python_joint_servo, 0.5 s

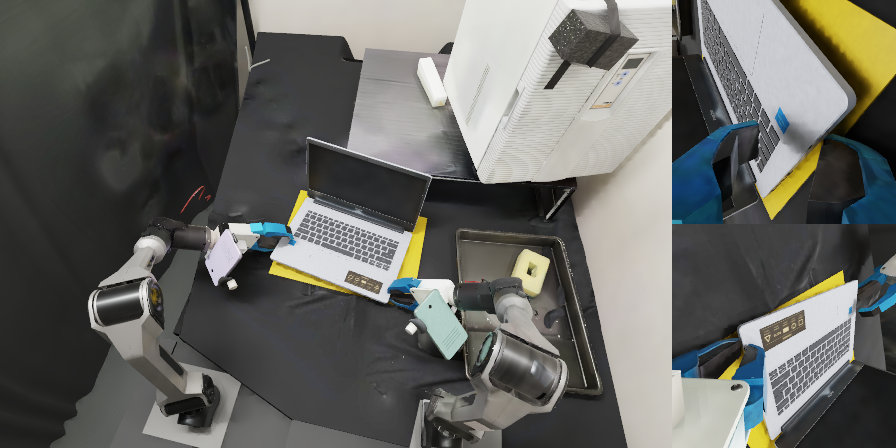R joints -19 89 -36 54 62 -72, 281 -160 36, 24 69 -69, 39 58 72, 10. L joints 20 108 -61 -60 67 -13, 407 132 41, 28 -76 -58, -21 54 -81, 44. Camera -111 -40 969, 53 3 -85, 8 -100 1
right.servo_j([-0.332, 1.548, -0.634, 0.936, 1.082, -1.250])
right.gripper.move(0.010)
left.servo_j([0.351, 1.879, -1.067, -1.039, 1.174, -0.227])
left.gripper.move(0.044)

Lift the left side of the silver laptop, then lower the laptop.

right.servo_j([-0.332, 1.504, -0.654, 0.960, 1.136, -1.232])
right.gripper.move(0.000)
left.servo_j([0.338, 1.862, -1.045, -1.052, 1.148, -0.229])
